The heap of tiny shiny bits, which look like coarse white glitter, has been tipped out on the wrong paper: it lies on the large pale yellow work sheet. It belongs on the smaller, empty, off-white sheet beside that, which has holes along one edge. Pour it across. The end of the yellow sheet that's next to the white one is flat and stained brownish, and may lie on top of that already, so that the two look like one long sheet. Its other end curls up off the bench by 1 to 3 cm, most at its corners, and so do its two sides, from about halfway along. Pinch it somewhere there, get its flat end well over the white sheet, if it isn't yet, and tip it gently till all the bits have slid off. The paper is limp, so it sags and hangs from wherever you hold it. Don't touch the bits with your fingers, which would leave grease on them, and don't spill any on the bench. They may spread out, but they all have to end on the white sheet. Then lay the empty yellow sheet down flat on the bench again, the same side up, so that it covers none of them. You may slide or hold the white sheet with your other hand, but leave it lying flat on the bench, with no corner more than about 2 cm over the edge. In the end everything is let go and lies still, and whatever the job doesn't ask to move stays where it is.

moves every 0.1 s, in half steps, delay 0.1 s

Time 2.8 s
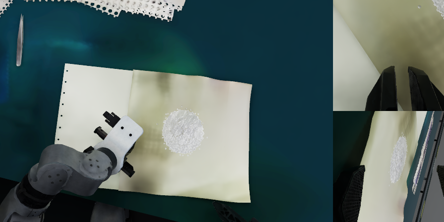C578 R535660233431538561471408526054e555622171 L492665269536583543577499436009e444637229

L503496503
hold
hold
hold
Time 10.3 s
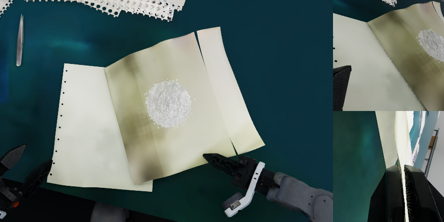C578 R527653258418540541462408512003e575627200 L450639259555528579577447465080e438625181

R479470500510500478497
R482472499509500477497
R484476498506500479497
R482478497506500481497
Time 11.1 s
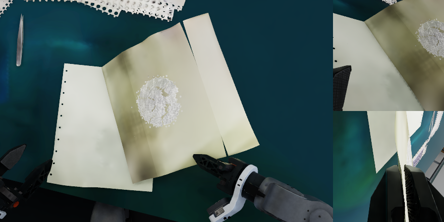C578 R522644257430555545440420505003e578623200 L450639259555528579577447465080e437625181

R490484497504500485497
R495486496504500487497
R497488497503502488497
R499490498503502488497
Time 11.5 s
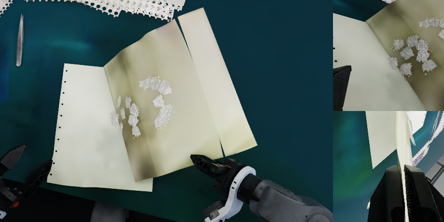C578 R521642257434559546434425503003e579621202 L450639259555528579577447465080e437625181

R504488501503502488497
R507490504503502490497e500502508
R513492506502502494497e499504504
R519492506
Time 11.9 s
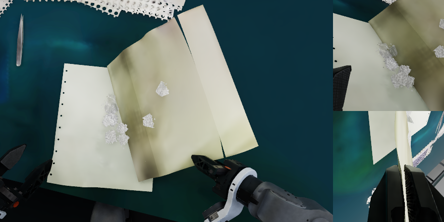C578 R521639257437562547431428501003e580620203 L450639259555528579577447465080e437625181

R527496506
R531496509
R528494510
R526496510
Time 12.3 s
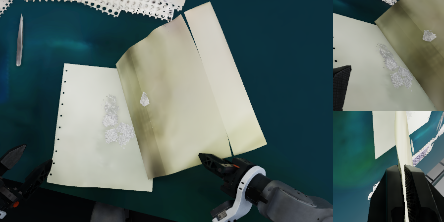C578 R525638258437562547430429501003e580619202 L450639259555528579577447465080e437625181

R521498508
R517500507
R511502505
R508502502
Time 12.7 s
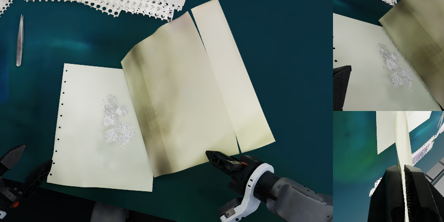C578 R528638259437562547430429501003e580618202 L450639259555528579577447465080e437625181

R504502501
R504502501e498508501
R504502501
R504502501
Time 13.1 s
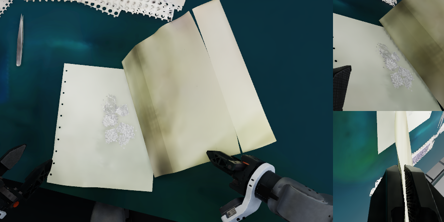C578 R528638259437562547430428501003e580618202 L450639259555528579577447465080e437625181

R503504503
R503502503
R501502502
hold
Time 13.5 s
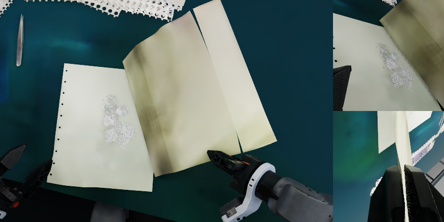C578 R528638259438562547430429502003e580619202 L450639259555528579577447465080e437625181

hold
hold
hold
R507504496
R512506493499502504497
